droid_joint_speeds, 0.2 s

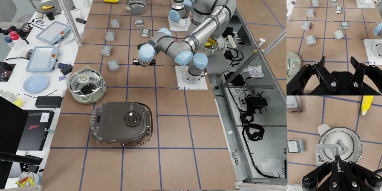R joints 49 -83 109 -118 -89 -49, 473 -601 155, 0 0 -100, 14 -99 0, 9. L joints -47 -87 -105 -99 68 137, 426 452 256, 0 -50 -87, -100 -1 0, 88. Camera 469 1124 1033, -4 -48 -87, -100 0 5

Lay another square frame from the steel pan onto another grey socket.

[0.46, 0.07, -0.02, -0.05, -0.01, 0.00, 1.00, 0.00, 0.00, 0.00, 0.00, 0.00, 0.00, 0.00]
